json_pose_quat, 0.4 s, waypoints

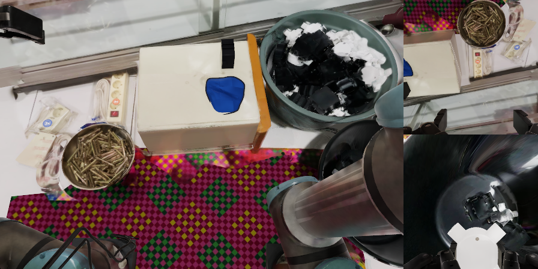R 231 -568 238, 0 0 -100, 74 67 0, 52. L 378 305 600, 46 1 -89, 0 100 1, 87. Camera 75 -11 949, 37 2 -93, 3 -100 -1
{"right": {"position": [0.231, -0.568, 0.238], "rotation": [0.002, -0.404, -0.915, -0.001], "gripper": 0.052}, "left": {"position": [0.378, 0.305, 0.600], "rotation": [0.236, 0.003, 0.972, 0.005], "gripper": 0.087}}

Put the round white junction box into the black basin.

{"right": {"position": [0.232, -0.619, 0.093], "gripper": 0.012}, "left": {"gripper": 0.088}}
